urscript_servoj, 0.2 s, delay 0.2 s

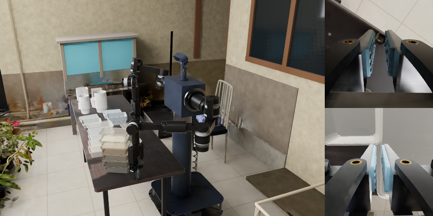R joints 10 62 -95 99 94 63, 372 -146 126, 0 0 -100, 7 -100 0, 6. L joints 2 43 -75 91 -88 31, 532 364 29, 1 0 -100, 86 51 1, 12. Torso joints 135. Base. Camera 948 1791 1009, -36 -87 -34, -93 38 0
servoj([0.1716, 1.0904, -1.6533, 1.7309, 1.6349, 1.1052]) # right
rq_move(236) # right
servoj([0.0342, 0.7519, -1.3114, 1.5934, -1.5364, 0.5429]) # left
rq_move(219) # left
set_torso([0.135])
set_base([0.000, 0.000, 0.0000])

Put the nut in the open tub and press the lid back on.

rq_move(255) # right
servoj([0.0162, 0.7500, -1.3141, 1.5852, -1.5515, 0.5423]) # left
rq_move(255) # left
set_base([0.000, 0.000, 0.0002])
